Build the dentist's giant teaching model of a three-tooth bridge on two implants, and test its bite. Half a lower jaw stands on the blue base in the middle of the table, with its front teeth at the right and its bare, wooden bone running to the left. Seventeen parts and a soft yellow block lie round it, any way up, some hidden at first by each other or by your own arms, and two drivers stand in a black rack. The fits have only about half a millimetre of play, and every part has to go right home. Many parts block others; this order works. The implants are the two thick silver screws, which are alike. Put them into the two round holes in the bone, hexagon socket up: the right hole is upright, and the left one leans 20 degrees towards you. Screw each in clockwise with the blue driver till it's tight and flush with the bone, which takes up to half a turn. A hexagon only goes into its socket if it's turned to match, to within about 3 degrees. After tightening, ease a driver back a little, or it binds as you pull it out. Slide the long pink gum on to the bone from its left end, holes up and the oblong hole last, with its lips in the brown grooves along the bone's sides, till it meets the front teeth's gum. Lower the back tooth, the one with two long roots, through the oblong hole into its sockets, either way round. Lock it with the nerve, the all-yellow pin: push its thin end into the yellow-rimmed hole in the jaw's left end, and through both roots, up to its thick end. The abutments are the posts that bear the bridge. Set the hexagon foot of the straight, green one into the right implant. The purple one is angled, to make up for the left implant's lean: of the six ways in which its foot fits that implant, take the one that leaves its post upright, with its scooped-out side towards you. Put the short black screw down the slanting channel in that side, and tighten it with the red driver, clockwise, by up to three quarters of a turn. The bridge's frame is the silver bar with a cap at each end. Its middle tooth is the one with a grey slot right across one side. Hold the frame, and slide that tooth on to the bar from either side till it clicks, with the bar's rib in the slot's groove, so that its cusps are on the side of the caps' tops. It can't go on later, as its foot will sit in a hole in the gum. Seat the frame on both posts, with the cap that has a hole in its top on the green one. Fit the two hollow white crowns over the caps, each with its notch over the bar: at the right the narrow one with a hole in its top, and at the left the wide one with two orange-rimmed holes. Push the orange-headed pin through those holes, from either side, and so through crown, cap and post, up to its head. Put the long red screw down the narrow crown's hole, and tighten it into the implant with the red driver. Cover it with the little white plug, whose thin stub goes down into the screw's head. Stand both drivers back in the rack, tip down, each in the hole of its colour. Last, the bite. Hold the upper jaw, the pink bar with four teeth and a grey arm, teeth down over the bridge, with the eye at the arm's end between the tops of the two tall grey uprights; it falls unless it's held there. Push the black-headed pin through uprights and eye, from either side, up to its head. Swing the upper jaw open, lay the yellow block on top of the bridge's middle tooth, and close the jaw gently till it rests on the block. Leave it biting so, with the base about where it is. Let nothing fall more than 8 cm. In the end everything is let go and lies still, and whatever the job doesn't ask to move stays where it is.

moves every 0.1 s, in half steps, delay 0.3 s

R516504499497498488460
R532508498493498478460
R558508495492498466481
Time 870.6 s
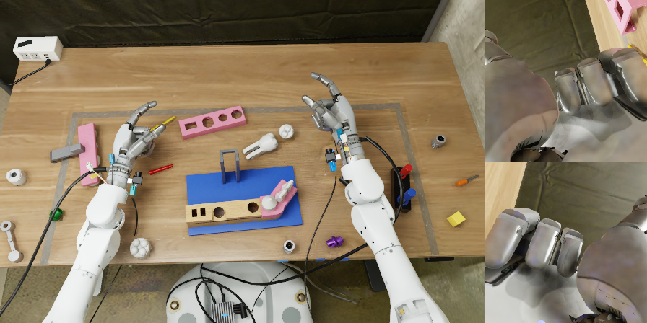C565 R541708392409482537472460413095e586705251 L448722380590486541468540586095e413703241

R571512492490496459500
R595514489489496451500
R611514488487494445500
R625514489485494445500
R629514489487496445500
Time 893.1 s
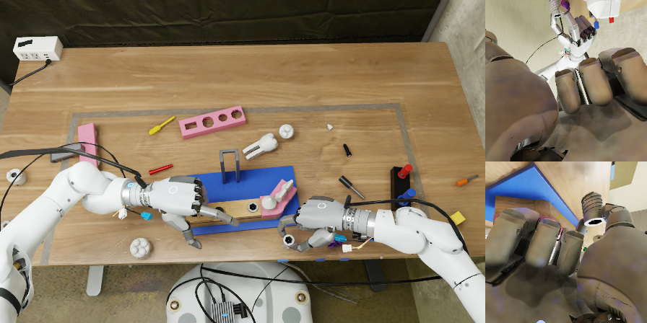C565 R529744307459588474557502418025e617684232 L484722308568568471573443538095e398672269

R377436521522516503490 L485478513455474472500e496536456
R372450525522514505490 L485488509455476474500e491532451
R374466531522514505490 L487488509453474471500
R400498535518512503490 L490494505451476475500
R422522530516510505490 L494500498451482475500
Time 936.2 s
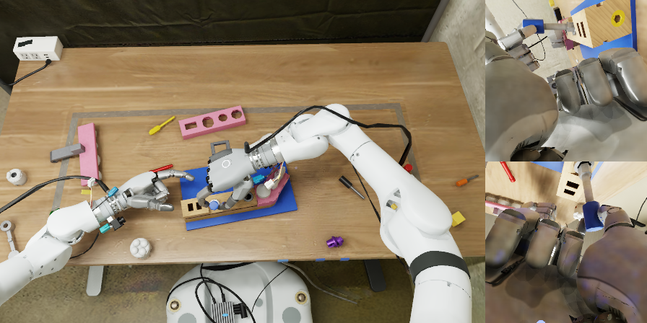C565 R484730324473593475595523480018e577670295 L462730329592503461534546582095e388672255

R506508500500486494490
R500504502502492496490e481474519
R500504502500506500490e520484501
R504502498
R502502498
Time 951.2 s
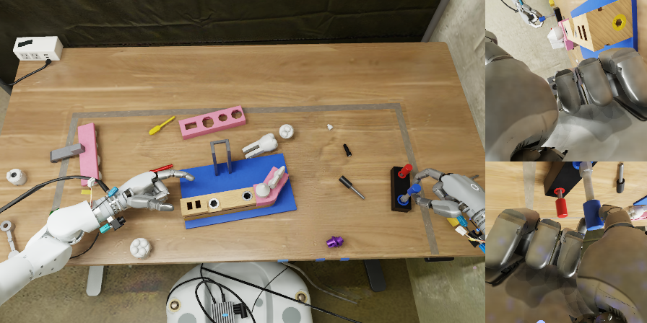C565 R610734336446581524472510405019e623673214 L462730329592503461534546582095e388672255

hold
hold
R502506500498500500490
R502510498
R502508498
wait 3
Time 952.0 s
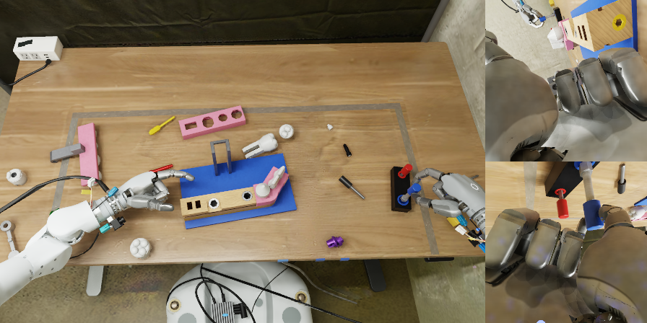C565 R610735336447581524471510405019e623673214 L462730329592503461534546582095e388672255

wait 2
R500502500
R500506500
R500508500
R500508500
R500506502
R500506500
R500510500
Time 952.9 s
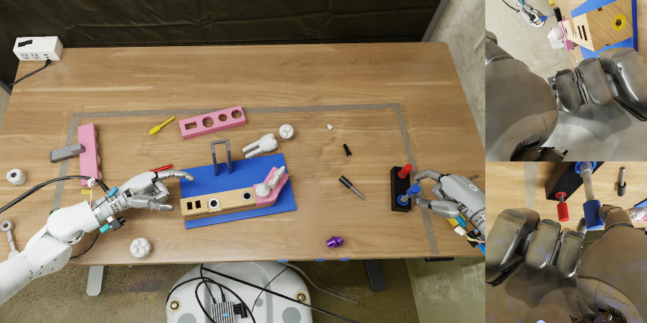C565 R610736336446581524472509405019e623673215 L462730329592503461534546582095e388672255

R500514500
R500512500
R500510502
R502512502
R502512500
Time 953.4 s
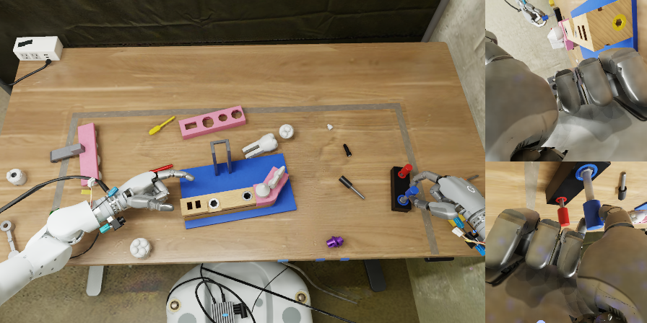C565 R610739336447581524472509405019e622675216 L462730329592503461534546582095e388672255

R500508500
R500506502
R500504502
R500504500
hold
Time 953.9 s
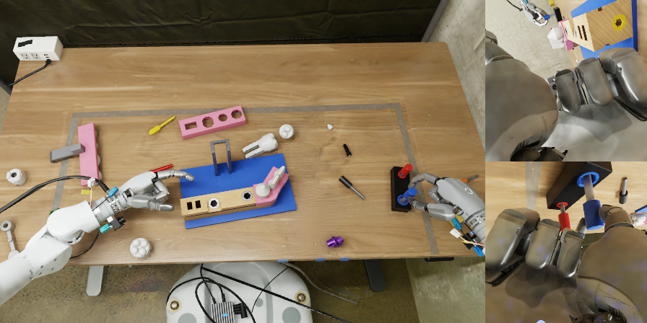C565 R610741336447581524472509405019e622676217 L462730329592503461534546582095e388672255

hold
hold
hold
R500500500500500500525 L502498500489502509473
R500500500500500500525 L504496500481504517473
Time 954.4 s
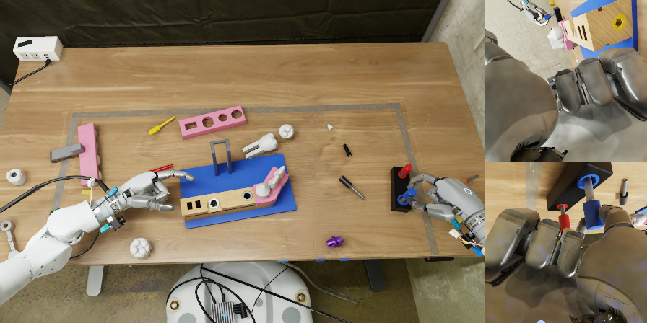C565 R610742336447581524472509405019e622677218 L462730329592503461534546582095e388672255

R500500500500500500516 L506482506477508525492
L510476509474508533500
R502496500 L517466511486510543500
R504492498 L523460511497514552500
R508484496 L529454516520518545500
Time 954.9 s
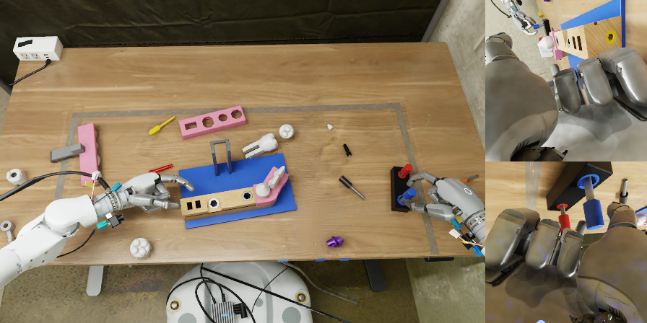C565 R610742336446581524472509405037e622676217 L464732328589510456528563572067e383663254

R508480496 L535454516538522538500
R512472495 L535466512547524523500
R514466493 L538470508552526509500
R510478495 L532484506552528501500
R502494496 L532490502550530497500
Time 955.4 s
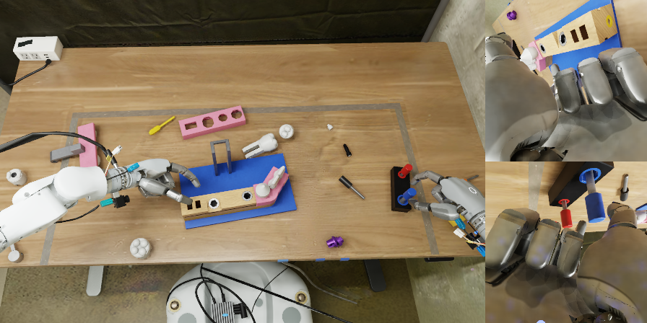C565 R612739336446581524471510405037e622675217 L469726330571549449512562577067e379648255

R498502496 L532498504548532497500
L532500506548532497500
L534504508548532505500
L534508508545530512500
L538508508543516526500
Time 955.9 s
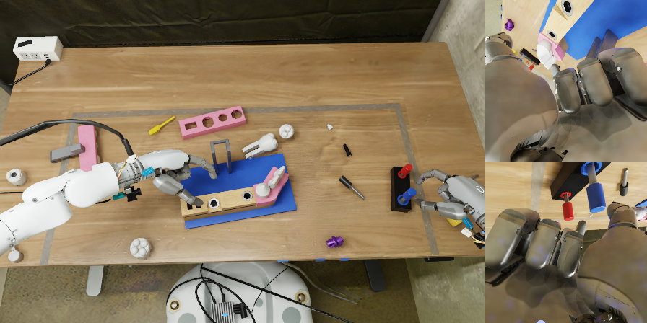C565 R613736335446581524471510405037e623673215 L477722332558572461536520591067e381650257

L538512508542502536500
L540506500532482536500
L538510496522466533500
L533520486510456529500
L535526480501448520500
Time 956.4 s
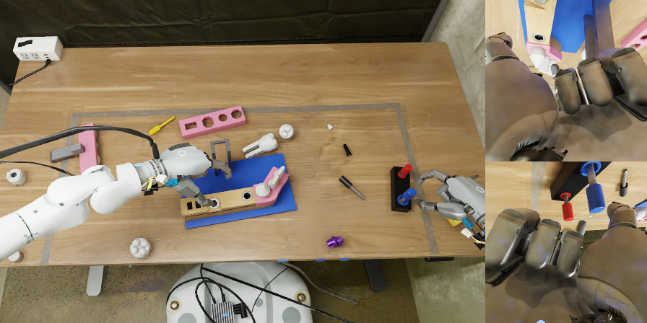C565 R613736335447581524471509405037e623673215 L484727335533593487546496589067e383652261

L533528478495446510500e556582547
L533530478494444504500e575600550
L533528478490452495500
L533524480490462491500
L520530493496478494500
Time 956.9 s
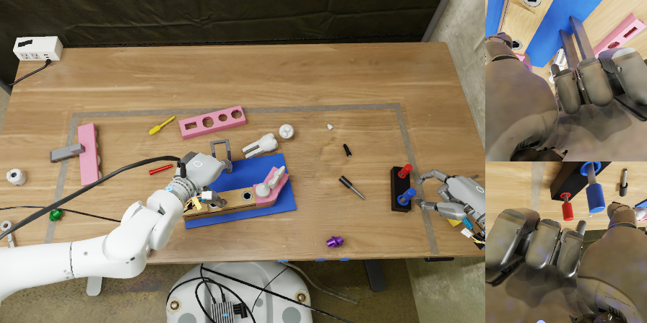C565 R613736335446581524471509405037e623673215 L488732337514599504505495600067e388660265

L518544495498494498500
L504534496
L502514498e503516488
Le501512490
L500506496
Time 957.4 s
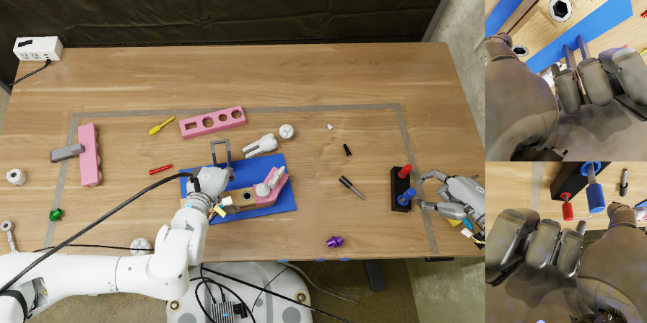C565 R613736335446581524471509405037e623673215 L492740334516599504482499598067e401676269

hold
hold
hold
hold
L502508502
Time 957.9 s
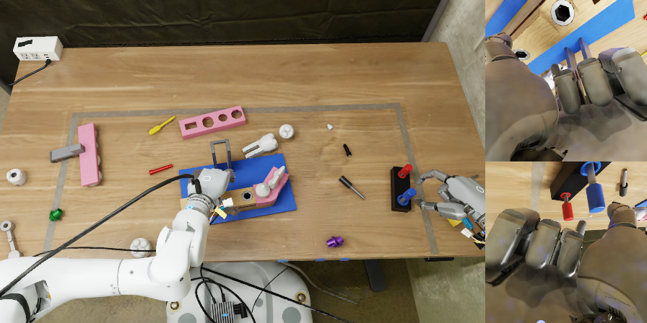C565 R613736335446581524471509405037e623673215 L493741334516599503482499598067e401678267

L502518502
L504522500
L504524500
L506522502500500498500
L504522502e505522482
L504522500e507524482
L504528496
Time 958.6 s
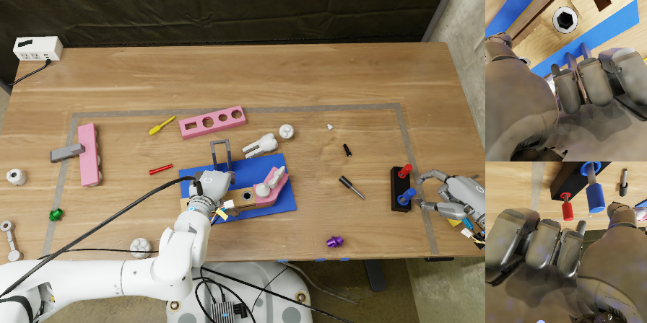C565 R613736335446581524471509405037e623673215 L493745334516599503482500598067e402680266

L504518496
L502504500
L502498502500500498460
L502498502500500498460
L500500500500498500460
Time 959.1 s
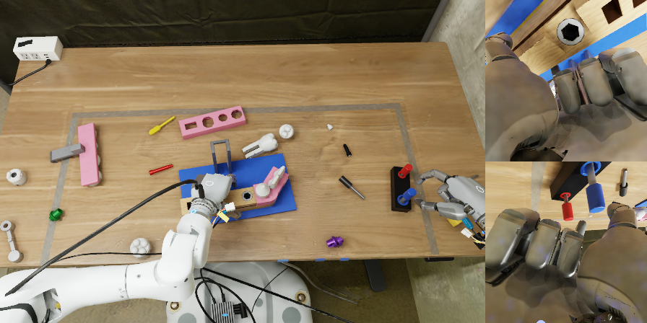C565 R613736335446581524471509405037e623673215 L494750334517599503482500598067e403684263

L500500500500498500460
L500500500500500500460
hold
hold
L500500498
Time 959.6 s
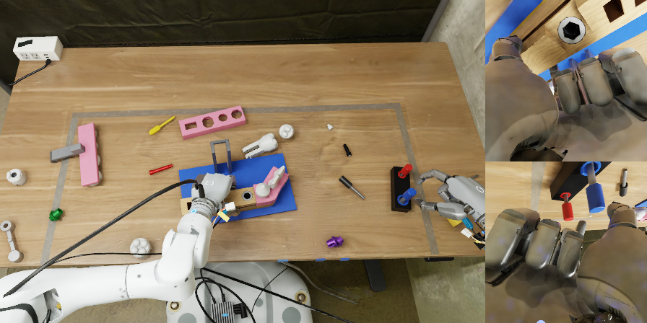C565 R613735335446581524471509405037e623673215 L494750335518598503482500598044e403685263

L502500496
L502500492500502500490
L505500488500504500490
L509500484500506500490
L511500481500506500490
L513500479500506500490e499510486
L515500477498508500490e499512484
L515500481498506498490
L517500481
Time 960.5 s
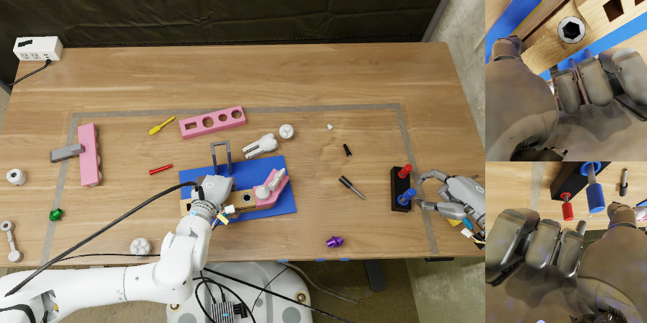C565 R613735335446581524471509405037e623673215 L494750333517598503483499599044e402684263

L519500479498506498490
L519500477498506498490
L519500477498508498490
L519500479498506498490e501510486
L517500483498506498490e501514484
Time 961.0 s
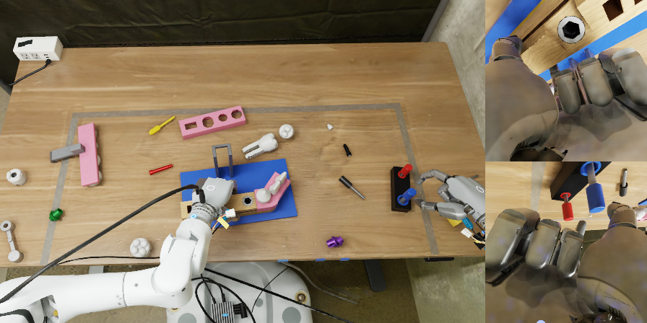C565 R613735335446581524471509405037e623673215 L494750331516599503486499599044e402686260

L517500485
L515500489
L515500489
L513500489
L513500489
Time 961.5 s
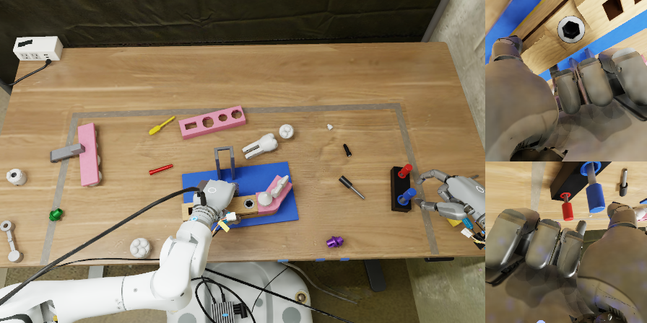C565 R613735335446581524471509405037e623673215 L495750329516599503488499599044e402687258

L515500489
L515500489
L513500489
L513500489498502498526
L515500489498502498526
L515500489498504498519
L506500494
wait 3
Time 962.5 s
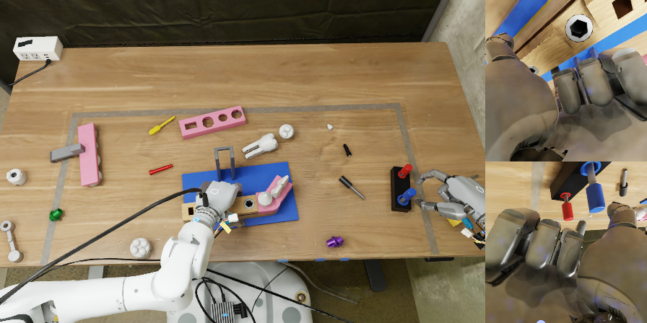C565 R613735335446581524471509405037e623673215 L497750328517598502490500599062e402687258

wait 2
L500490498
L498480498
L496464500
L496454500
L496448502e494490504
L494446504e494492502
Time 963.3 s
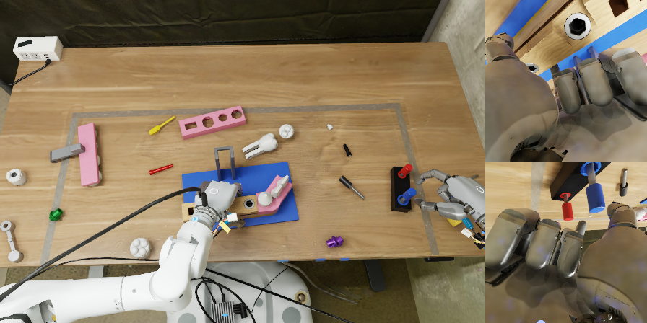C565 R613735335446581524471509405037e623673215 L496747328517598501490501599063e401686259

L472462495500498498500
L449472487500496498500
L418474490502494498500
L404470491502494498500
L383464512502490500500
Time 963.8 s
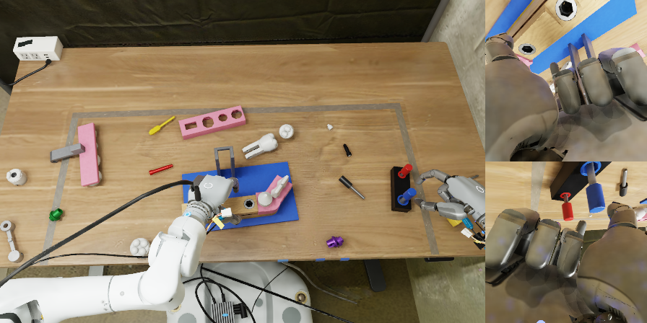C565 R613735335446581524471509405037e623673215 L493737326518598501490501599063e396681257

L374456533502490498500e434420422
L384456574504490498510e457432450
L394464603506488500510
L425480626504488500505
L453492638504488498500
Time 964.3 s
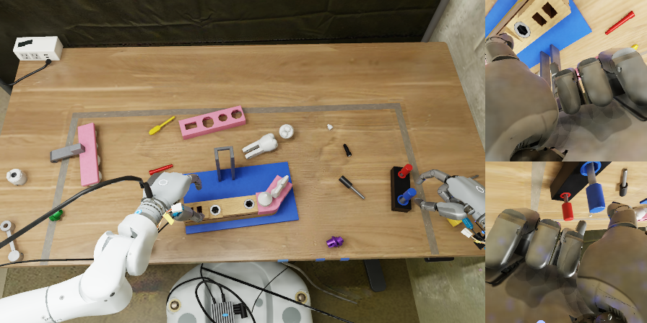C565 R613735335446581524471509405037e623673215 L469729328521598500485503599065e382669243

L491506640504490496500
L513520637502492496500
L537536628500494496500
L545540625500494498500
L556546611500496498500
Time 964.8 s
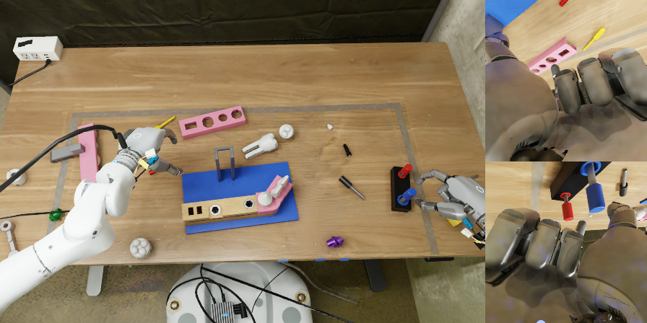C565 R613735335446581524471509405037e623673215 L457728358522597504476501597071e385669250

L561548603500496498500
L557546587
L552542573500496498500
L532542542
L519546515
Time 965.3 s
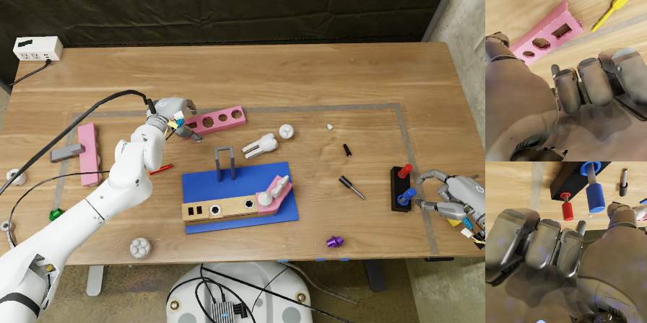C565 R613735335446581524471509405037e623673215 L468740386524597505472502596071e405679270

L504532500
L500516496
hold
hold
hold
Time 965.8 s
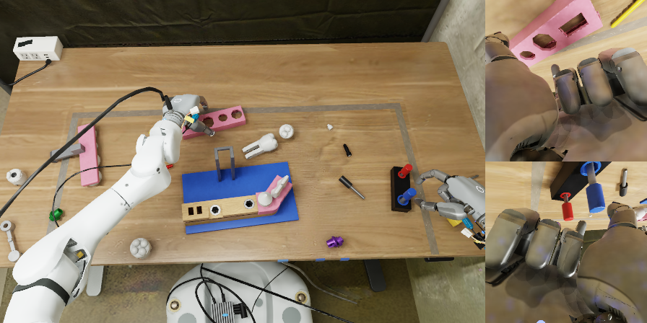C565 R613735335446581524471509405037e623673215 L474748393525597506471502596071e416681277

L501510512502502500500
L501520526
L499530528502502500500
L501532526
L503536512
L508534504
L508526502
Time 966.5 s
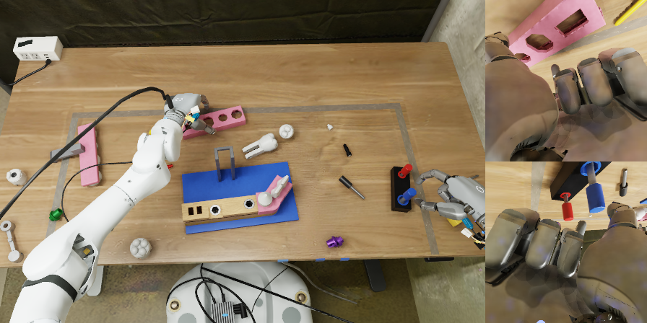C565 R613735335446581524471509405037e623673215 L474753398525597507473500596071e420682278

L506522500
L502512500
L500504500
L500500500500500498460
L500500500500500498460
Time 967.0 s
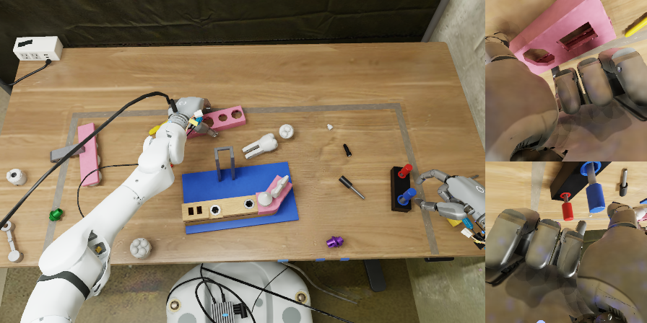C565 R613735335446581524471509405037e623673215 L475759399525597507472500596071e426682280

L498502500500500500460
L498500500500498500460
L498500500500498500460
hold
hold
